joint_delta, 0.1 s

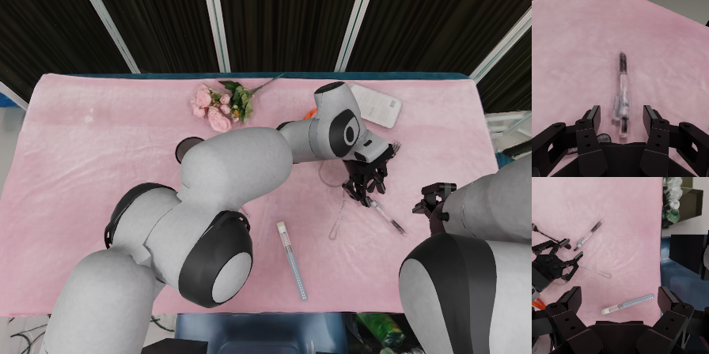R joints 0 -42 0 -152 -1 113 45, 338 -252 329, 4 -1 -100, -100 -1 -4, 85. L joints -18 63 -24 -71 -25 117 72, 505 -267 39, -50 -50 -71, -71 70 0, 49. Camera 225 -3 866, 35 3 -94, 8 -100 0

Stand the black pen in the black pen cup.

L492501496476489534505495
